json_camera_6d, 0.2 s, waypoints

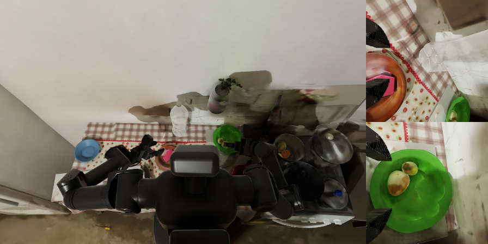R 311 149 1405, -17 5 98, 98 15 16, 82. L -152 156 1378, 50 -12 86, 72 60 -34, 55. Camera 1399, -1 -49 -87
{"right": {"position": [0.311, 0.149, 1.405], "rotation": [0.139, -0.987, 0.075, 0.975, 0.150, 0.162], "gripper": 0.082}, "left": {"position": [-0.152, 0.156, 1.378], "rotation": [0.477, -0.788, -0.389, 0.721, 0.604, -0.340], "gripper": 0.055}}

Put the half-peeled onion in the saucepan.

{"right": {"position": [0.306, 0.153, 1.409], "rotation": [0.136, -0.988, 0.076, 0.974, 0.148, 0.171], "gripper": 0.082}, "left": {"position": [-0.152, 0.156, 1.378], "rotation": [0.477, -0.788, -0.388, 0.720, 0.604, -0.341], "gripper": 0.055}}
